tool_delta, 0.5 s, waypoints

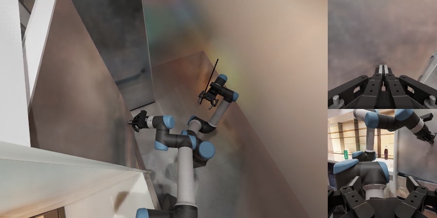R 295 1053 469, -59 0 -81, -81 1 59, 83. L -213 976 310, -86 50 14, 17 0 99, 1. Camera 1546, 0 92 38, 100 0 0

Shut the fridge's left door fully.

R500500500500500500501 L519492534509500495499
